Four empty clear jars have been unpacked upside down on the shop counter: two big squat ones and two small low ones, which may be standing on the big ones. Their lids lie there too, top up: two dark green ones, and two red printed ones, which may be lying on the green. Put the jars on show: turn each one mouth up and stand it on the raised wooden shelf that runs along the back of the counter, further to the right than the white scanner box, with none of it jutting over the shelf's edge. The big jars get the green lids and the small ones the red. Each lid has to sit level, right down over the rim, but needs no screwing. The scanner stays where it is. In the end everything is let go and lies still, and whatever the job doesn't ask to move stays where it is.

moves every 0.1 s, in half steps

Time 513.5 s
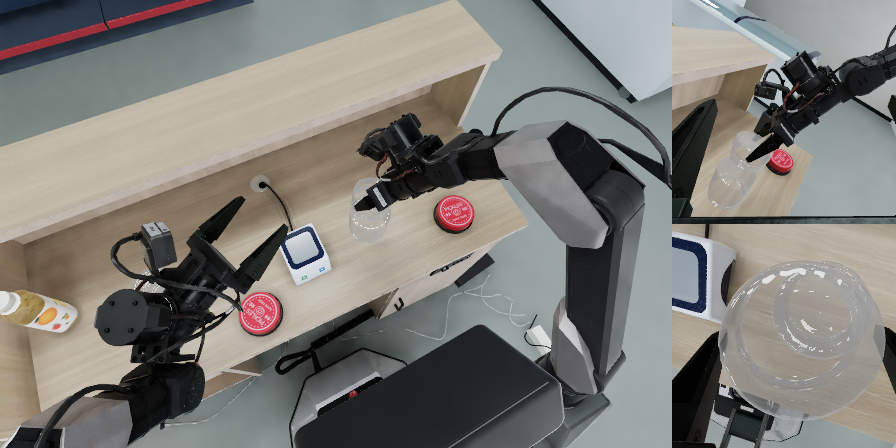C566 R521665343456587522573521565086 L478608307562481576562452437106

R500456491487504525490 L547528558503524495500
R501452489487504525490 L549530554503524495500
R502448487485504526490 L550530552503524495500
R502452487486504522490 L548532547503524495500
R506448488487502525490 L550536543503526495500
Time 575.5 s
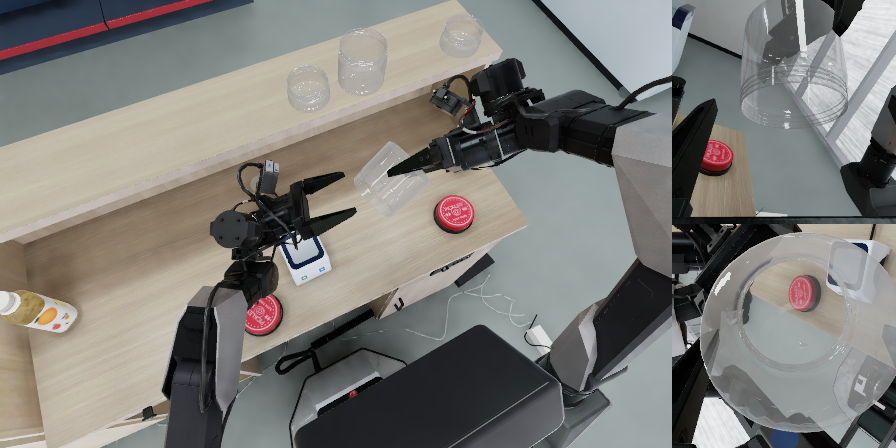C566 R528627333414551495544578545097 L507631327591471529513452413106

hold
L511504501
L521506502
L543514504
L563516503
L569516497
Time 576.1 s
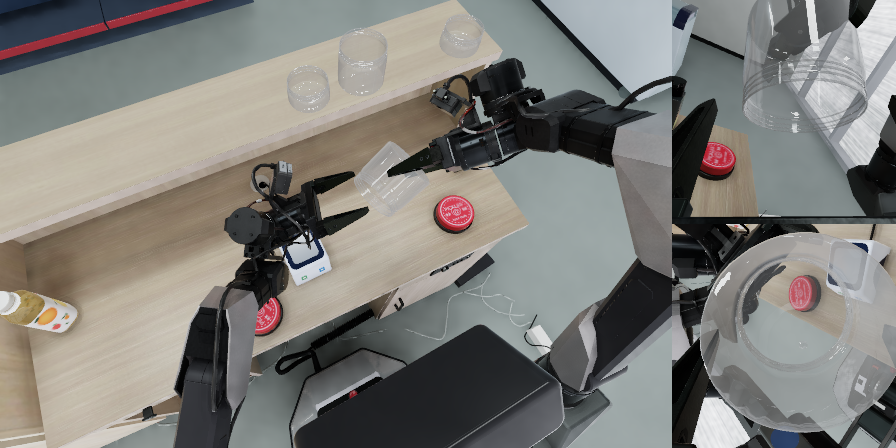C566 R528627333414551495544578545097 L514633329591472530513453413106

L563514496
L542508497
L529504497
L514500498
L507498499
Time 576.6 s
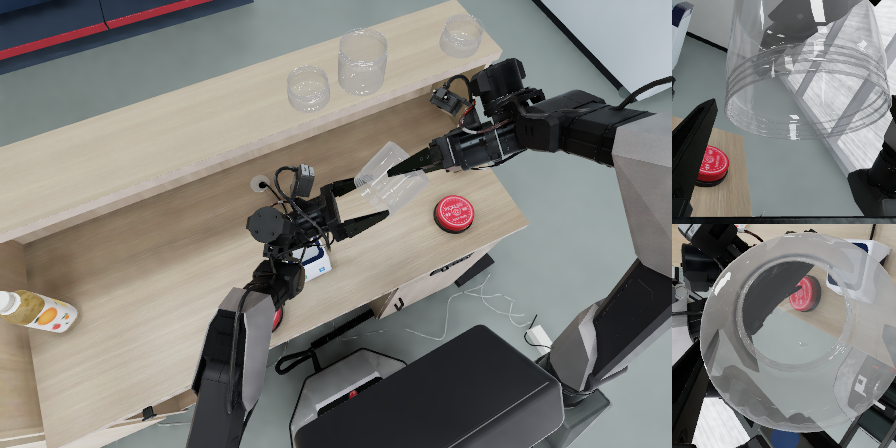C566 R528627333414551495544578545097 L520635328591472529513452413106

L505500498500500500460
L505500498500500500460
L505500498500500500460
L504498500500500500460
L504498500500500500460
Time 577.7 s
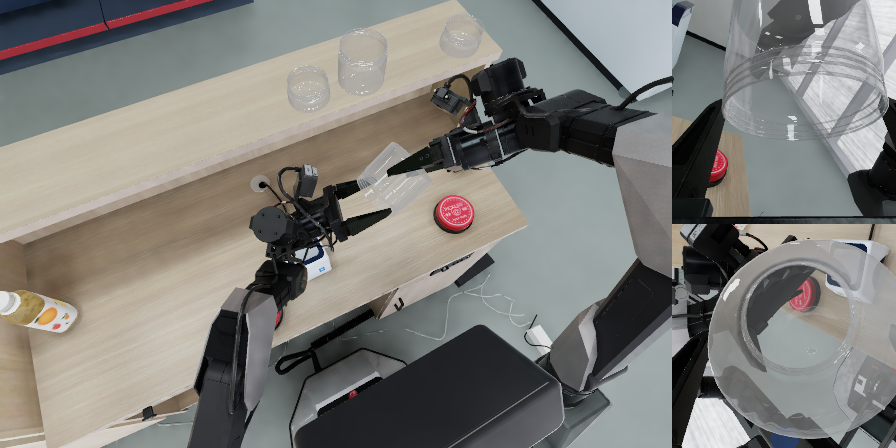C566 R529627333414551495544578545105 L522635328591472529513452413093

L496498500
L496498500
L496498500
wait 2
R510494503 L495506497
R519490503 L489510495
R528482503503500495500 L483518498490500502490
R533476501505500489500 L476520503483500502490
R528472494513496480500 L473516513476498503490
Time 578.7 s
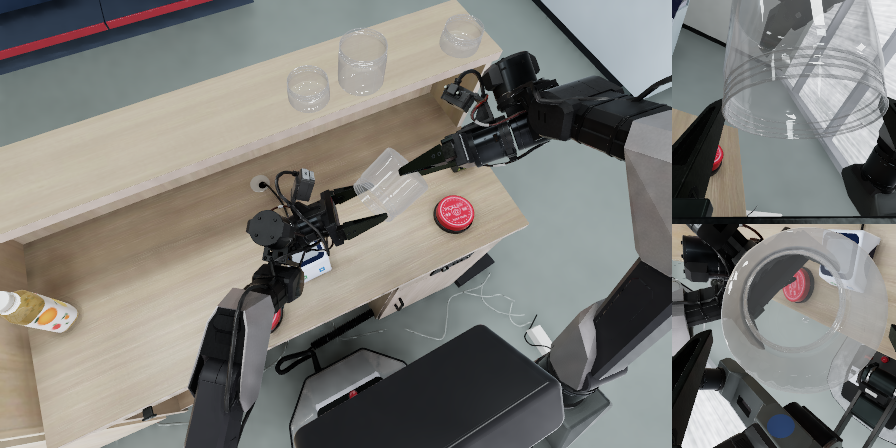C566 R534624333417556495548574547105 L520638327592474529512447416093

R520474488516492472500 L474518520469496504490
R515476480518488469500 L480512521464496504490
R513480475519486467500 L485500520464498504490
R505480464522484471500 L486498518464498504490
R493478456524482476500 L485500517464498504490
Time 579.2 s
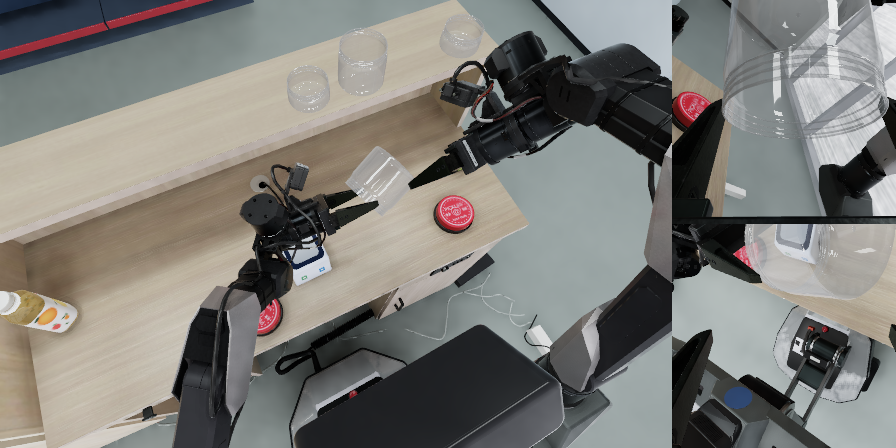C566 R538621327436577498559551563105 L517643331592489536515424437093

R475488453529482483500 L483502511464498504490
R462496456532482490500 L482502509464496504490
R456518464532484490500 L482502504466496505490
R454534476534486486500 L481502502466496505490
R453542482535490484500 L481502497464496504490
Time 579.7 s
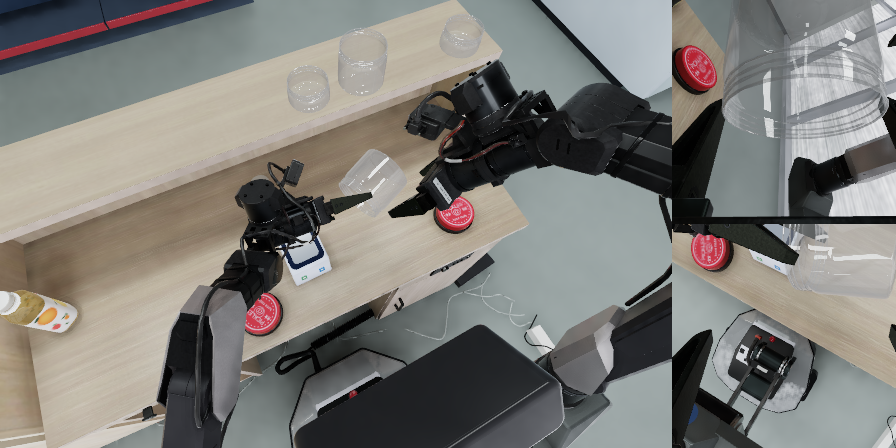C566 R529623321446582516556521580105 L514646332592505539520408465093

R452546484535492484500 L480502494466496505490
R453540478536494487500 L480502490466498505490
R453536474537496490500 L478500486465498507490
R455528466538498492500 L476500481465496507490
R457522460539498495500 L477498479465496507490
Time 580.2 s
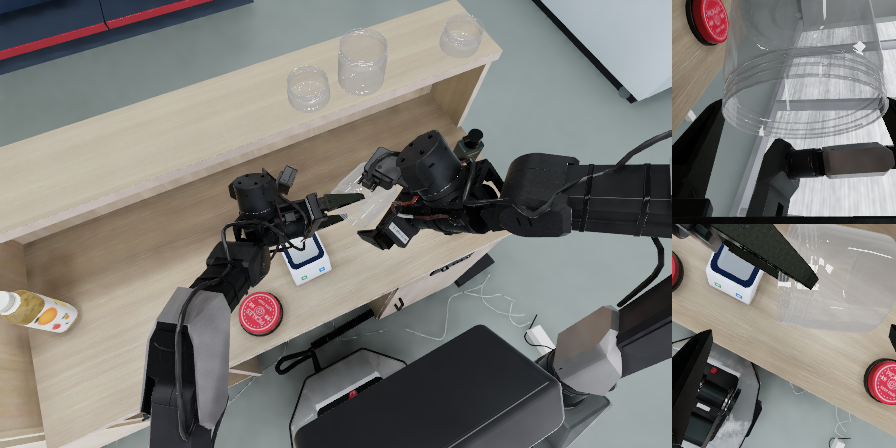C566 R518629318453576545557487581105 L510648328590522537525403496093

R462516451538498500500 L478498473465496507490
R467512447538500500500 L477502470465496507490
R467516447537496499500 L475498465465496507490
R460522450536490496500 L474496462464498509490
R459534457535486489500 L475494458464498509490
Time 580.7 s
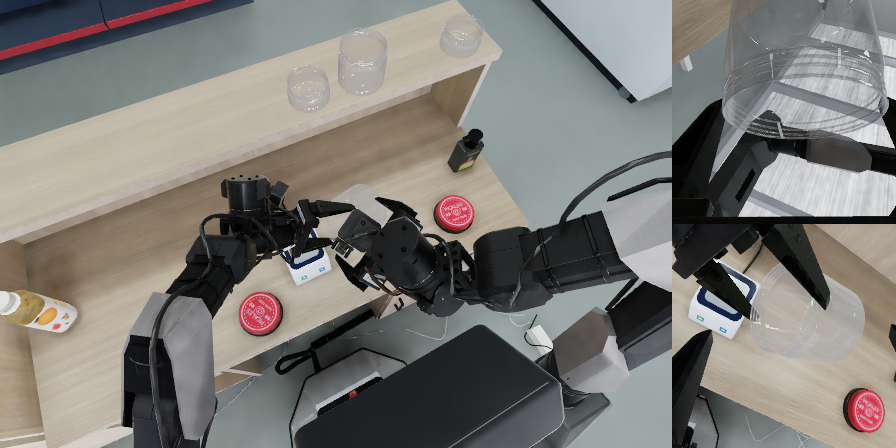C566 R510631309452557567556461573105 L505650319588539528531409527093

R457542457534484486500 L475492456467496508490
R474534471521490490500 L482490473480498503490
R483536471517494489500 L485490472482498504490
R487526473524494488500 L482496469477498506490
R484528469522492489500 L482494466477498506490
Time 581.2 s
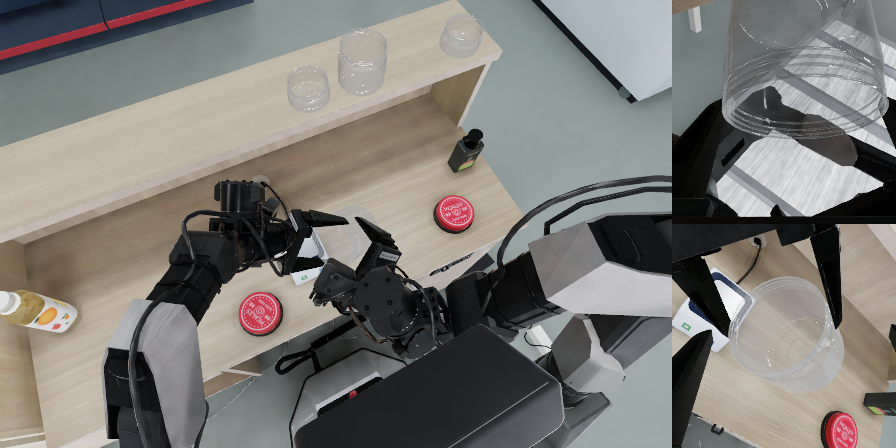C566 R503636302451545574547441566105 L502649310585548520535419546093

R492532471517494489500 L484490474484498505490
R498524477514498491500 L486488479487498504490
R499520479511498492500 L489492481489498503490
R500516482511498492500 L489494486492498503490
R501514485510498494500 L489494486492500503490
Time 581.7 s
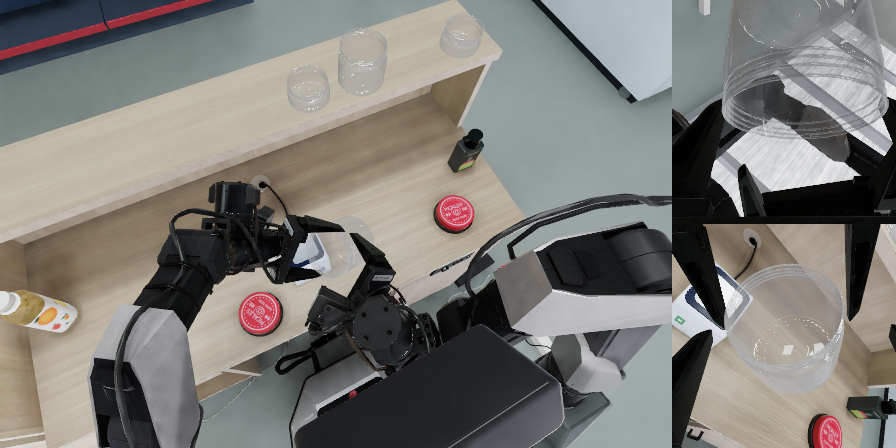C566 R503639298452540578542433561105 L500648306584552516537424554093

R501516485508498493500 L489494486492500503490
R503514486508498493500 L490494488492498503490
R504512488505498494500 L492496489495498502490
R504510493 L494494495
R504506497 L496496498
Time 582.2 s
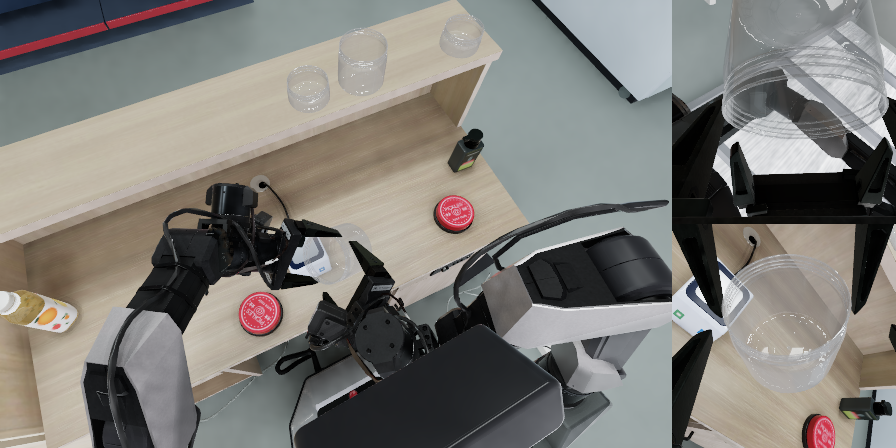C566 R503641296452538579539429558105 L498647303583554513538428558093

R503504499
hold
hold
hold
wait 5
R501510507
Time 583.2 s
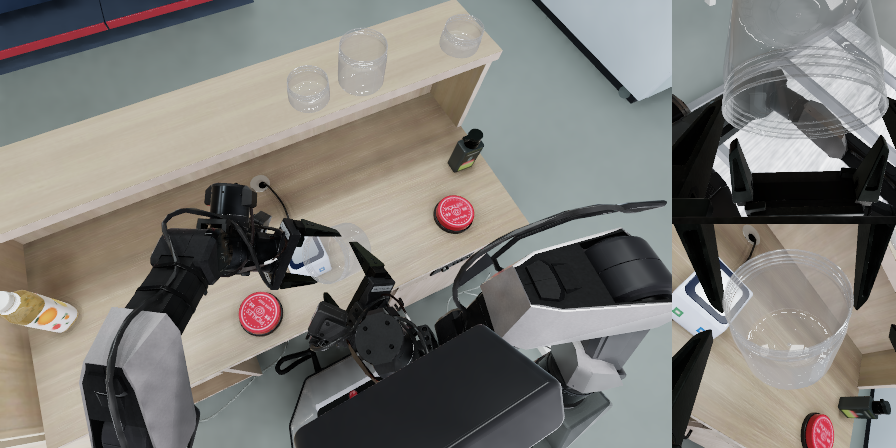C566 R503641296452538579538428558105 L498647303583554513538428558093

R504522513
R505540530
R505552543
R499552554
R492546554
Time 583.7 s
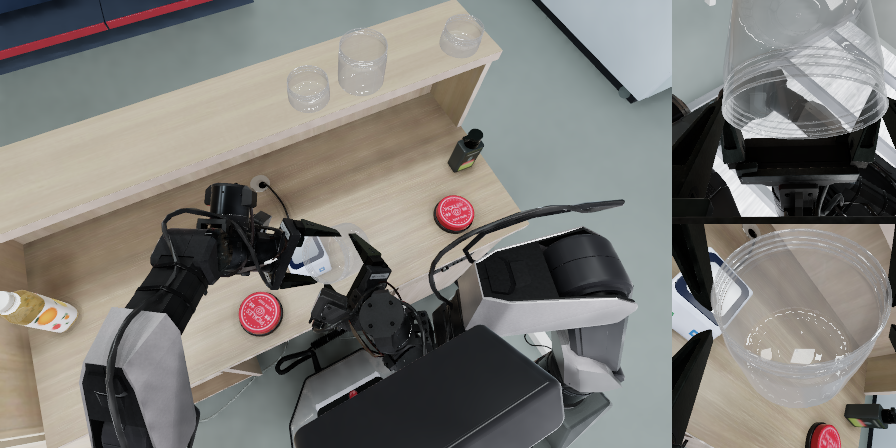C566 R503650303451538579538428558105 L498647303583554513538428558093

R491530540
R493518528
R493504514
R495500506
R496498503501500503460
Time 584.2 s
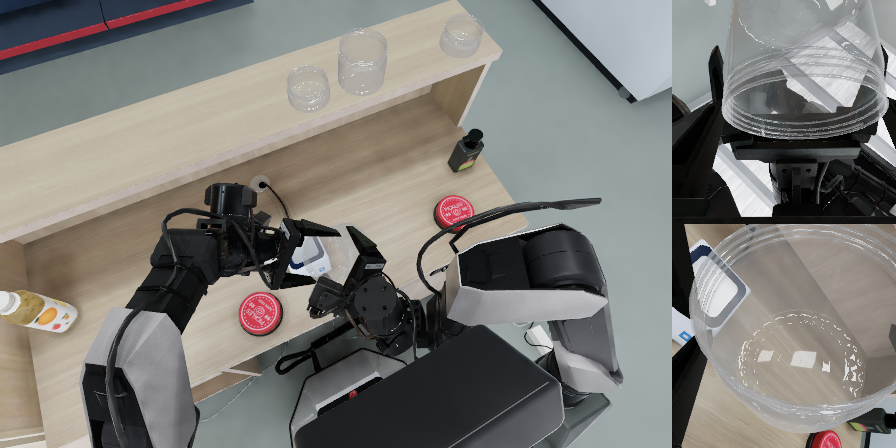C566 R502653308453538579538427558101 L498647303583554513538428558093

R496498503501500503460
R496500503500500500460
R497500501500500500460
R497498501500500500460
hold
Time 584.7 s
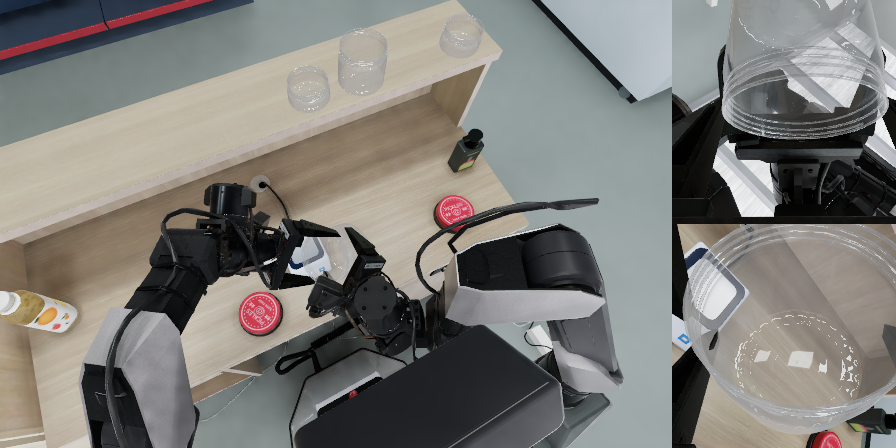C566 R502653308453538579538427557097 L498647303583555513538428558093

hold
L500500500498500499514
L500500500498500499514
L500500500500500500512
hold
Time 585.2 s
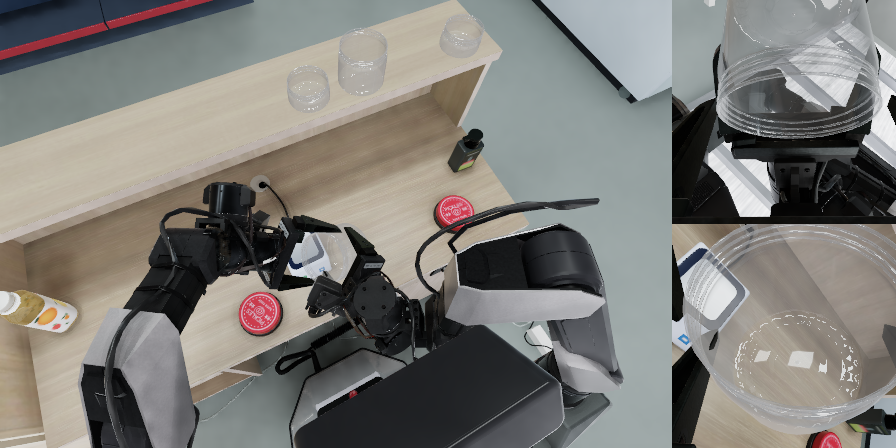C566 R502653308453538579538427557097 L498647303583554514537428558105

hold
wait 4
R504504509499500502490 L492496498
R509506518 L483490498
R516504544496504507490 L463484497503500504500
R521502565493508510490 L448478500509498505500
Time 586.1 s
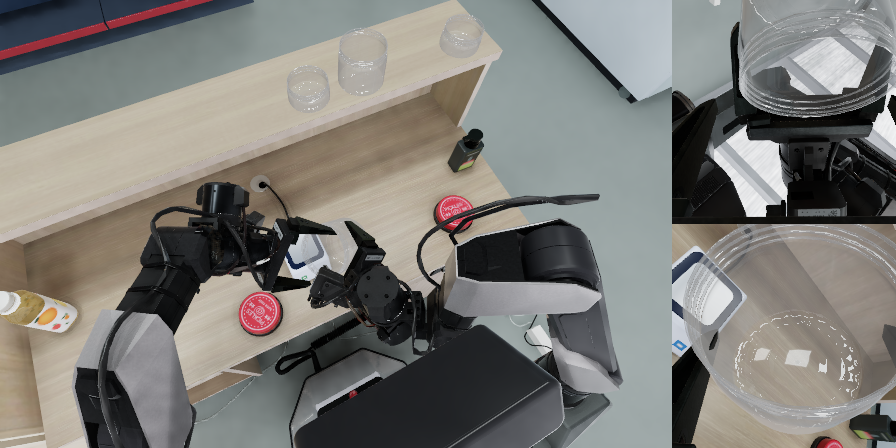C566 R502654313451538579540430559097 L494646302582555513539428557105

R518500552495508509490 L461482502507496504500
R518486552497506510490 L465486502510496507500
R517482558494504512490 L463494497515496510500
R525476578493510514490 L459496497516496513500
R518478552496508512490 L467494499510496507500
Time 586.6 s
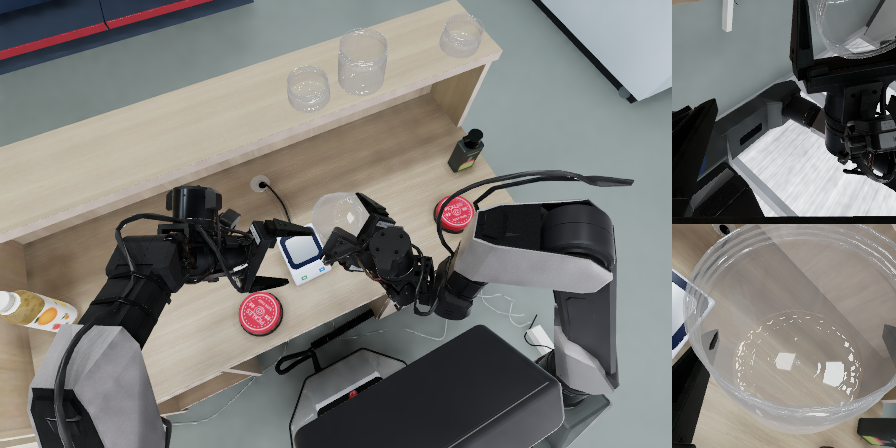C566 R507652327452538579548436560097 L485643302578559521543426551105

R519474550498508513490 L470496498512496508500
R522474554497504514490 L465504493518496514500
R532468573496508516490 L458504490519494516500
R524474550498508513490 L470498493512496511500
R525472547499508511490 L471498492512496511500
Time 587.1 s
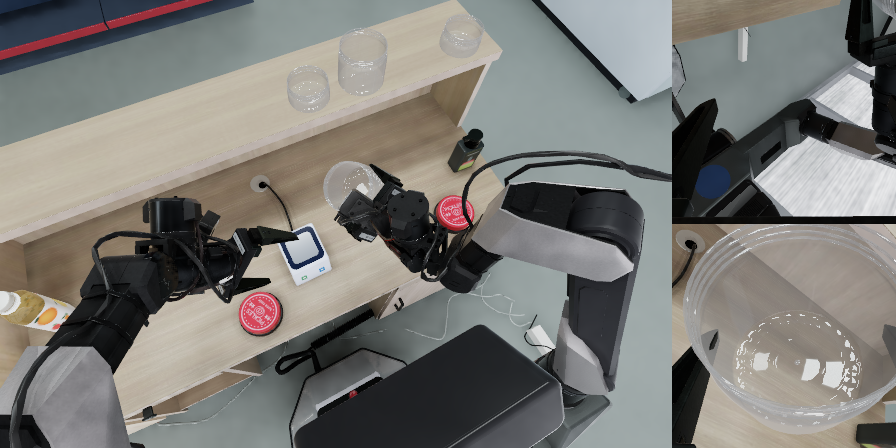C566 R511647338452535580557443559097 L479644301572563530548424544105

R528470550498504513490 L464502491515496514500
R540462566497508514490 L456506484516494517500
R530470547499506511490 L469498491512494511500
R533468542501506512490 L468498488511496513500
R538466544500504513490 L462502487514496516500
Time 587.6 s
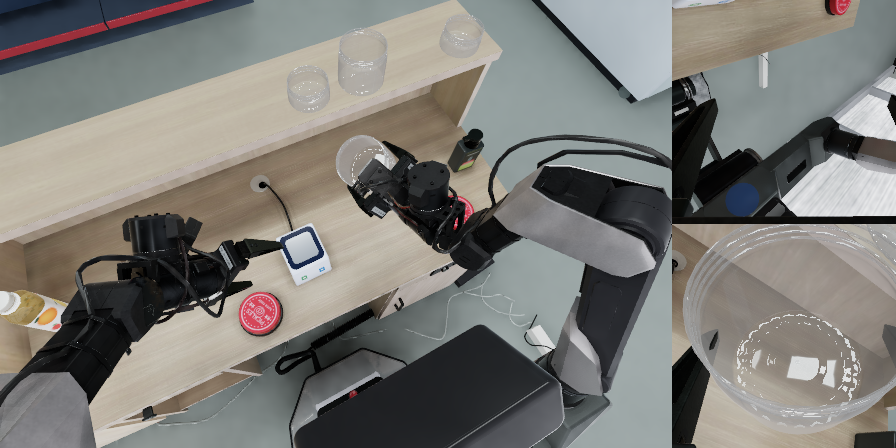C566 R518642349450533580563451560097 L470645299562567540557426535105

R549458557499508515490 L452502484516494517500
R534466540501506512490 L467500490510494512500
R536464534502504510490 L466500487511494513500
R542464537499502511490 L463500485514496516500
R556452549500508513490 L452502480514494521500
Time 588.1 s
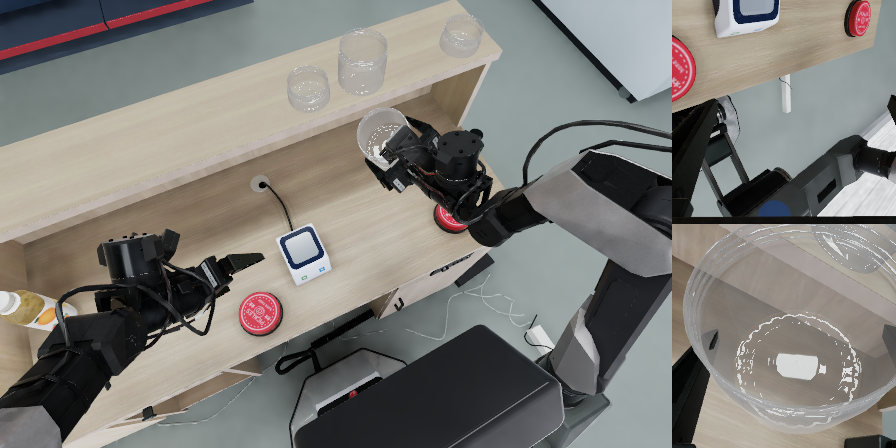C566 R527635359449530581569458559097 L461646296551570550566431529105

R539460534502506510490 L466498487509496514500
R540462527502504510490 L468500484509496514500
R545460530501504512490 L460500482513494518500
R560450540503506513490 L452500475514492521500
R539462525503504508490 L468498484509496514500
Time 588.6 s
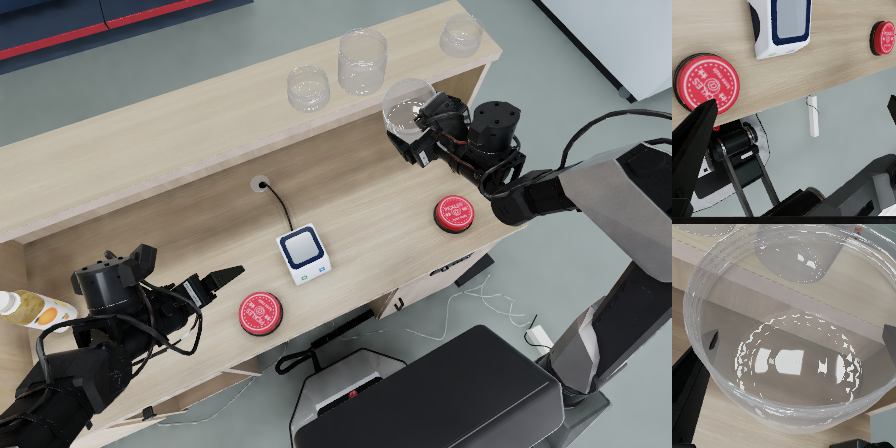C566 R537626366449525582574464557097 L453646291539571559574438525105

R535468533500506509490 L465500480510494516500
R530468547496506512490 L452500475513492523500
R533470550497508510490 L454500472510494521500
R518482557495510509490 L455498474510494521500
R506496568490510511490 L453500474510492523500
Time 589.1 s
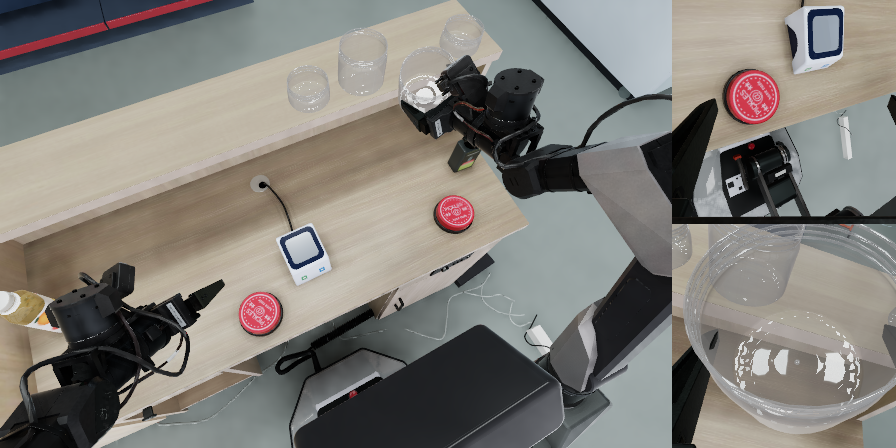C566 R542619377451523584580472554097 L443646286524571566583450524105

R502502575488510510490 L453500469511492522500
R502508575486510509490 L454498467511492522500
R501512577486512509490 L453500465508492524500
R500512579488512510490 L455500466508492524500
R502518580487512511490 L455498466508490524500
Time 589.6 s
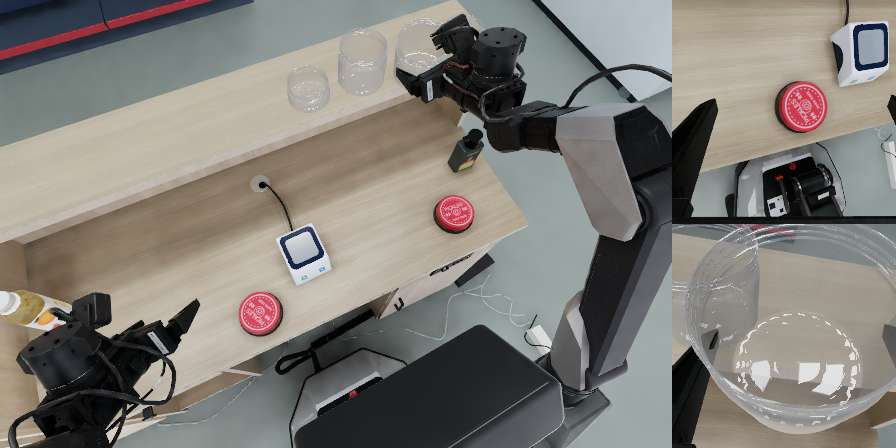C566 R542619395456528585586485549097 L432647279506568573591465525105

R505522581486514511490 L452498462507490526500
R507522573486514509490 L458498463506492523500
R506526566489512508490 L457498462507490526500
R507530557491510509490 L457500460505490525500
R507528551492510507490 L463500463504490522500
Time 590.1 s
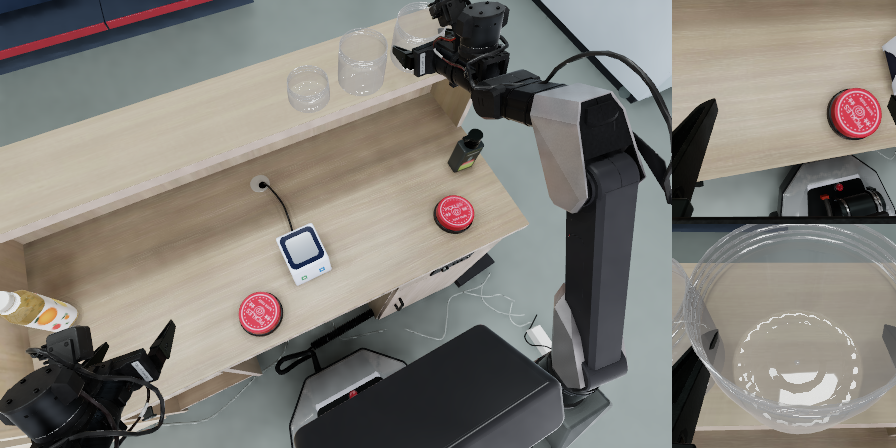C566 R543623410461532586591497542097 L422646270487564576594484530105

R507522530494506504490 L478498477503494513500
R503518520 L483498480502496510500
R502516514 L481496479503494513500
R500514513499504502490 L480496478503494513500
R501514512 L484496483502496510500
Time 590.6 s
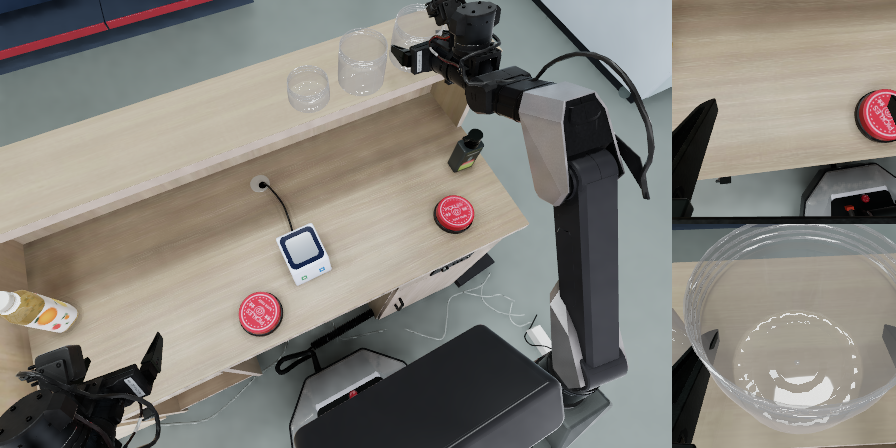C566 R543627414463534586592499540097 L418646266478561576594493533105

R499514511 L485496486500496509500
R501512507 L490498488501496507500
R502510505 L490498488502496505500
R500508504 L489498486501496507500
R500508504 L487496486501496507500
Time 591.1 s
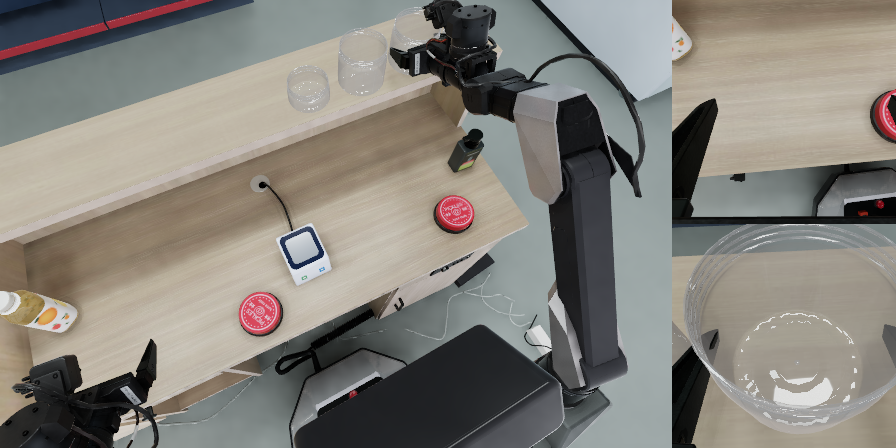C566 R543630416463535586592499540097 L416646263472559576593498535105

R501504503 L493496492
L496498495
R500502500499502502514
R500502500499502502510
R502500501500500500508
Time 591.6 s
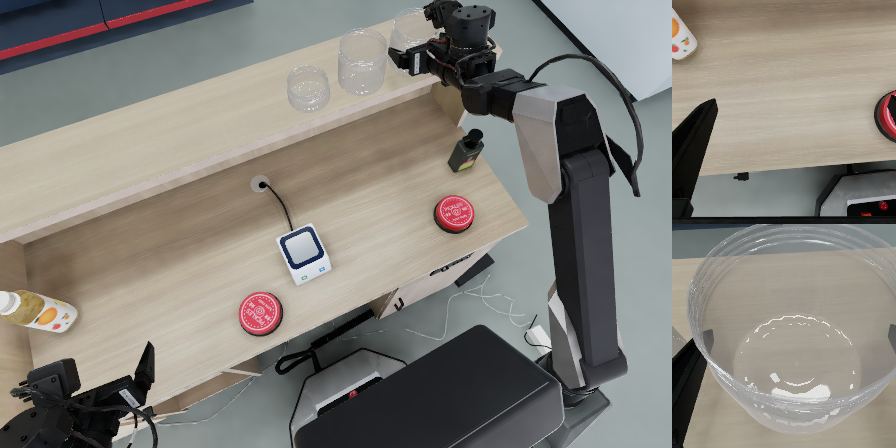C566 R543630416464534587592499539104 L415646262471559576593499536105

hold
hold
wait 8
R505496491
R507492481
R517480459
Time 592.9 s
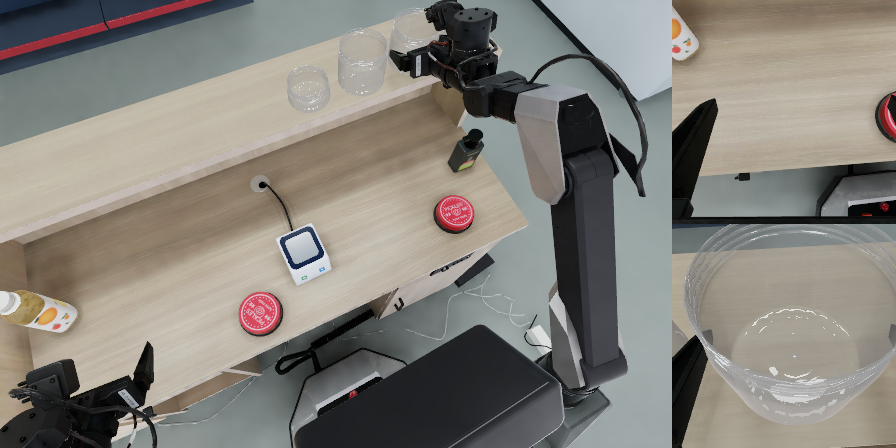C566 R544631414464535587592499539105 L415646262471558576593499536105

R523464442
R519466454
R518474451497504505500
R522488439490508506500
R522518439480514508500
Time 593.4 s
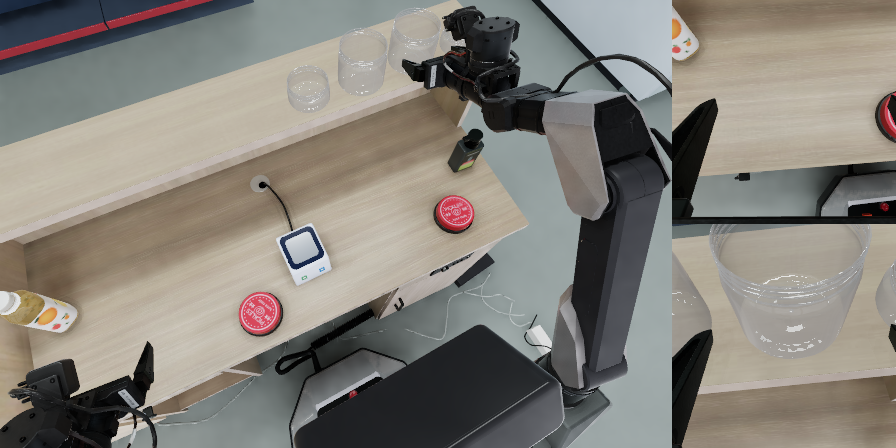C566 R549627402466538586594504535105 L415646262471558576593499536105

R517528450477518510500
R509546457472522510500
R508562459469522509500
R507564456470524507500
R512564455470526507500
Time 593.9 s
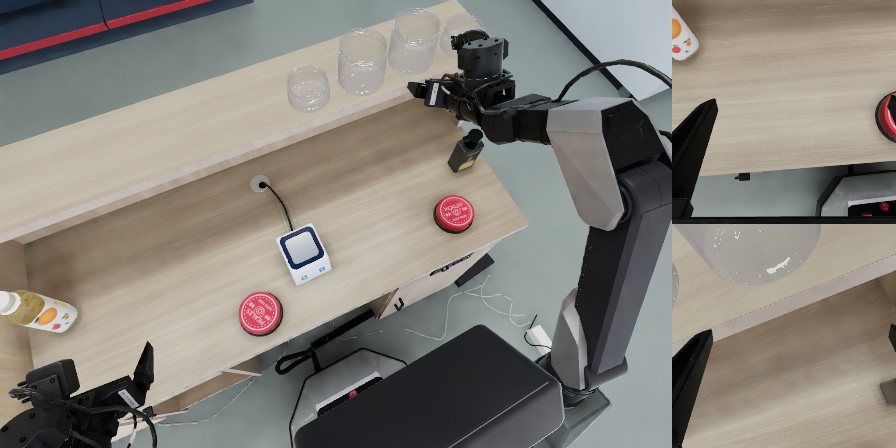C566 R553638394479553582597518514105 L415646262471558576593499536105

R512562450472526506500
R516560447473528504500
R514560446474528502500
R513562448475528501500
R506542467485516499500
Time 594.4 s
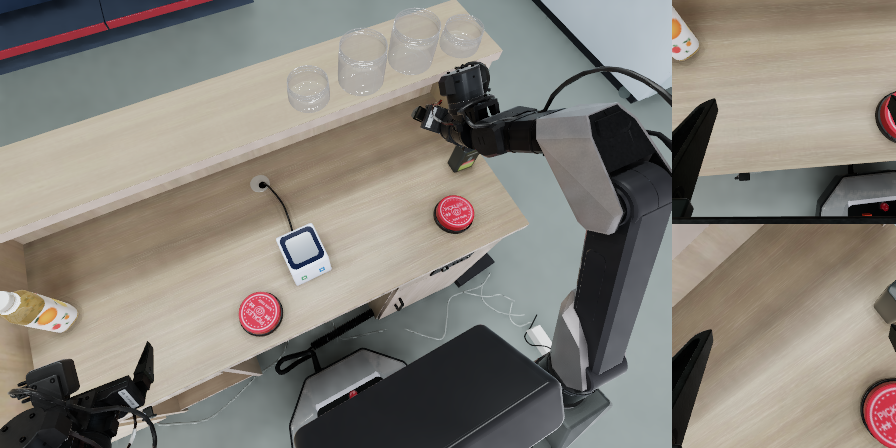C566 R557652382496570571596523483105 L415646262471558576593499536105

R505546469486516497500
R510558463481526497500
R505552464483518498500
R505552464485518494500
R513556457486528493500
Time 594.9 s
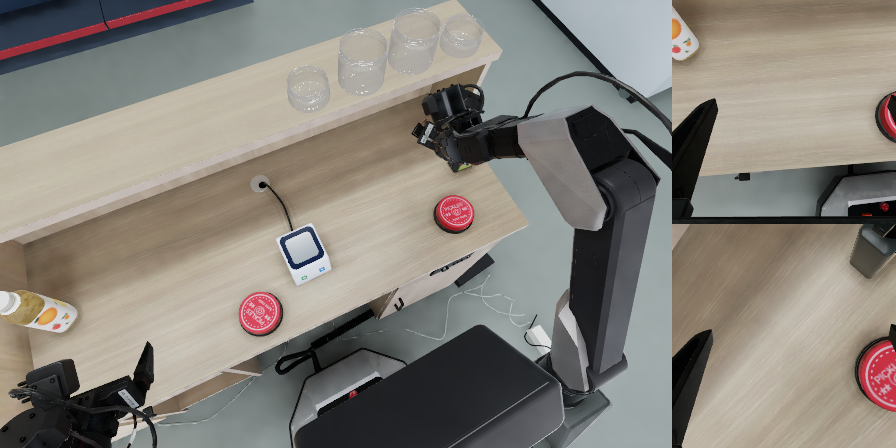C566 R560662376508577563591520464105 L415646262471558576593499536105

R507544465488520494500
R508550462487518491500
R517552455488528489500
R510542463490520493500
R508546462490518488500
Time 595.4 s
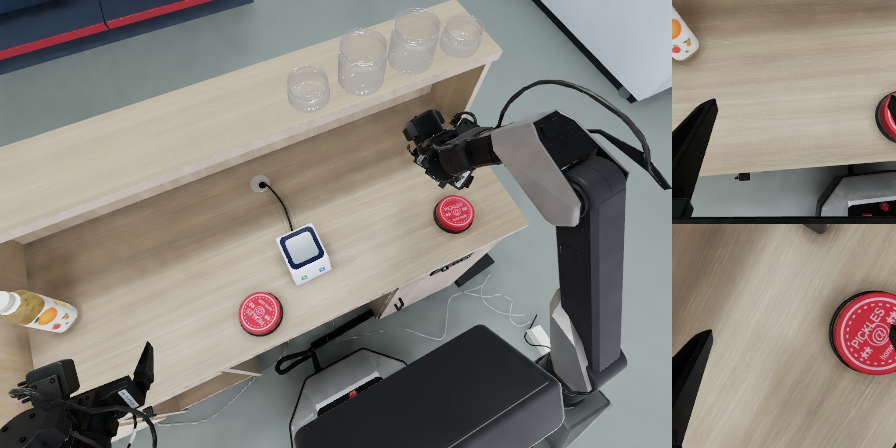C566 R564674366527581551581509442105 L415646262471558576593499536105

R516550456493528483500
R514558451493530478500
R513562453496530478500
R512558455502528474500
R510550458502522474500
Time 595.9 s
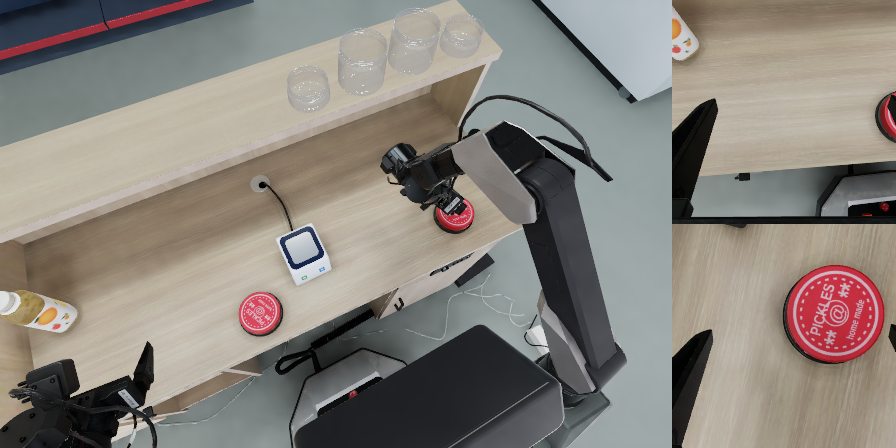C566 R568685356554574540562498421105 L415646262471558576593499536105

R504536471500512482500
R506528479505510482500
R508522480511510479500
R504522479508508480500
R504522479508506480500
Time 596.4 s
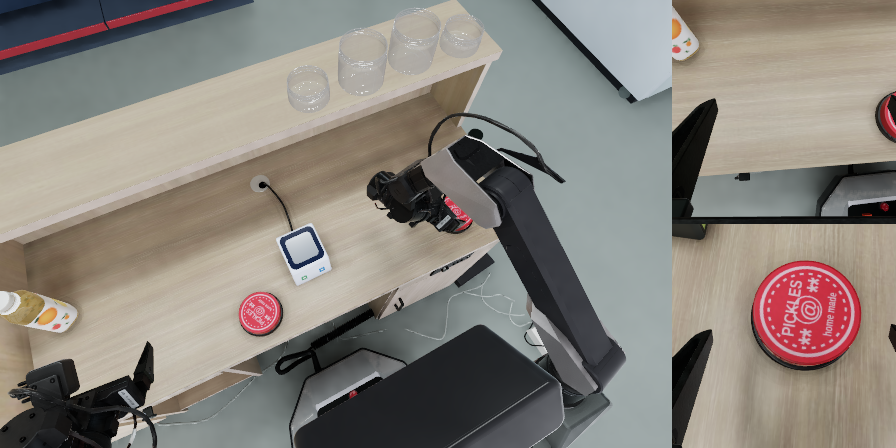C566 R570690351569561539552495415105 L415646262471558576593499536105

R503516486513504480500
R503514486512502481500
R501514489506500488500
R498512490510498485500
R498508490519498481500
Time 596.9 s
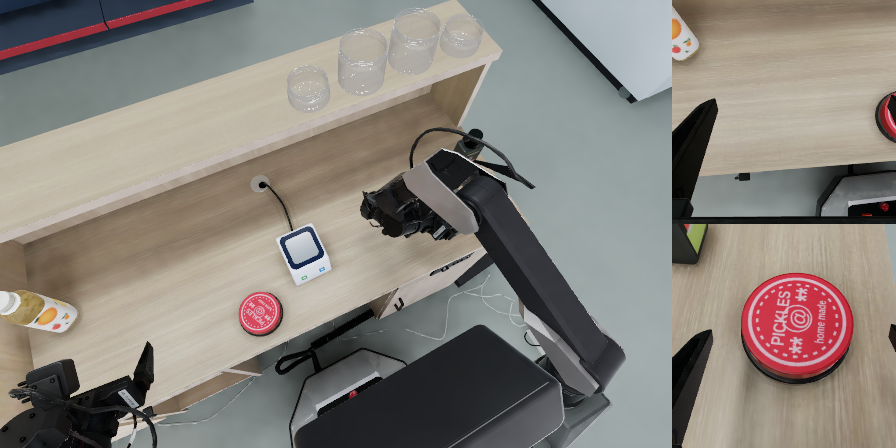C566 R572692349578545543549500413105 L415646262471558576593499536105

R495512488514496482500
R494514490506494488500
R496508495503496495500
R496502498
hold
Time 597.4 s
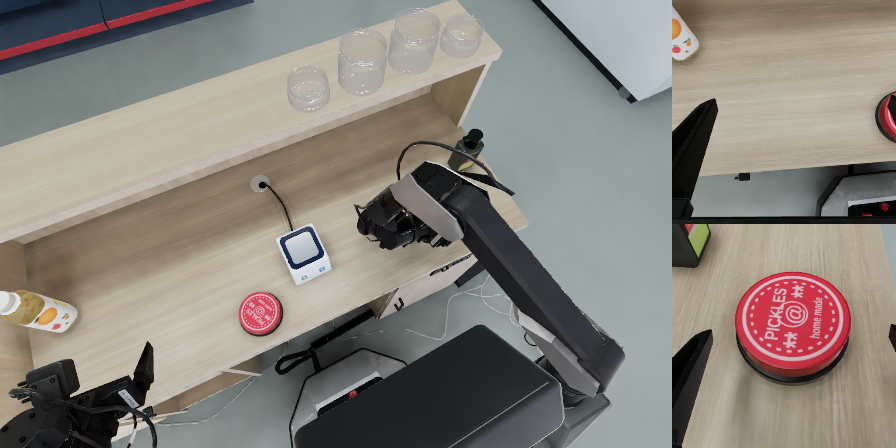C566 R571694347580538547551500414105 L415646262471558576593499536105

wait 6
R504508505
R510518507
R524532515
R537542519
R546540519
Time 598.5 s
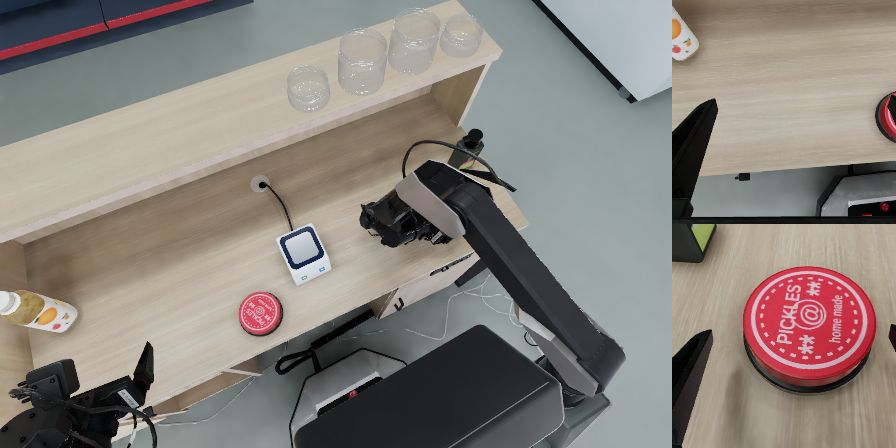C566 R574699351579538549552502415105 L415646262471558576593499536105

R547530518
R537518512
R528510507
R515504501
R507500499
